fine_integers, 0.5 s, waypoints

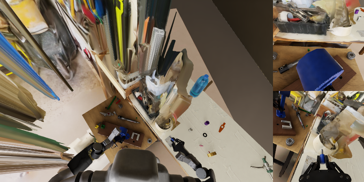R 268 -240 78, 77 56 -32, 64 -60 49, 13. L 301 109 14, 54 -56 -63, -71 -70 1, 19. Camera 37 12 1202, 47 2 -88, 5 -100 1
26752,-23974,7789,-20952,-13856,-18002,1327,30074,10921,1395,23715,-9892,11184,1929

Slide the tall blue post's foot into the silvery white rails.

27218,-21568,8084,-19238,-16105,-18617,0,29457,10203,1543,22247,-11857,10503,0
